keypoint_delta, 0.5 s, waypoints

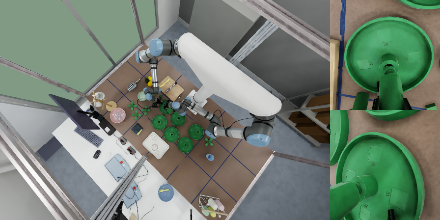R -30 1484 351, 53 84 -8, -83 54 11, 0. L 3 1393 311, -39 90 20, -47 0 -88, 41. Camera 1503, 0 98 17, 100 0 0

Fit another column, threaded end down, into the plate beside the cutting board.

R500501500503498501496503502 L543532479474468557437468487
